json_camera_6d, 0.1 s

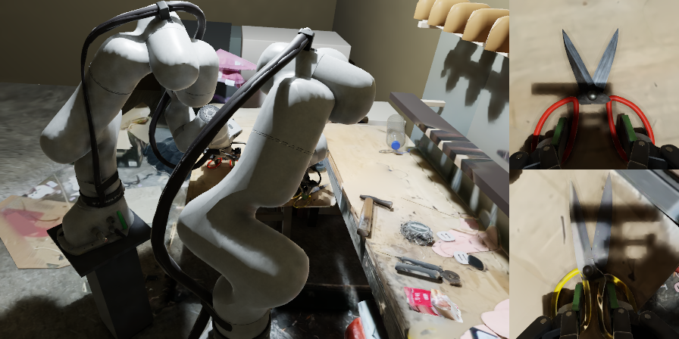R 161 82 1351, 18 71 68, 67 42 -61, 24. L -114 -30 1522, 6 42 91, 100 3 -8, 57. Camera 840, 0 -83 -56
{"right": {"position": [0.161, 0.082, 1.351], "rotation": [0.721, -0.566, 0.400, 0.669, 0.419, -0.614], "gripper": 0.024}, "left": {"position": [-0.114, -0.030, 1.522], "rotation": [0.063, -0.909, 0.412, 0.996, 0.030, -0.084], "gripper": 0.057}}

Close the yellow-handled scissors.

{"right": {"position": [0.161, 0.082, 1.351], "rotation": [0.722, -0.565, 0.401, 0.669, 0.418, -0.615], "gripper": 0.025}, "left": {"position": [-0.114, -0.029, 1.521], "rotation": [0.063, -0.908, 0.414, 0.996, 0.031, -0.084], "gripper": 0.048}}
